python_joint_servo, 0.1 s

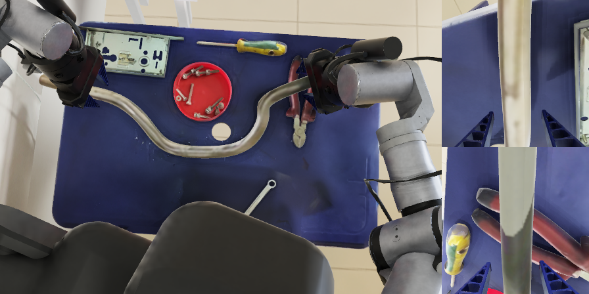R joints -59 -24 45 -54 -66 62 -14, 480 -45 56, 19 33 -93, -71 -61 -36, 48. L joints -19 59 -21 -86 74 79 -15, 303 343 51, -7 -19 -98, 100 6 -8, 49. Camera 130 2 1147, 15 6 -99, 37 -93 0
right.servo_j([-1.034, -0.426, 0.787, -0.945, -1.156, 1.075, -0.245])
right.gripper.move(0.048)
left.servo_j([-0.332, 1.029, -0.368, -1.500, 1.285, 1.384, -0.263])
left.gripper.move(0.049)

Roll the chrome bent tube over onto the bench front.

right.servo_j([-1.031, -0.428, 0.788, -0.953, -1.152, 1.073, -0.232])
right.gripper.move(0.007)
left.servo_j([-0.337, 1.027, -0.370, -1.495, 1.284, 1.384, -0.261])
left.gripper.move(0.007)
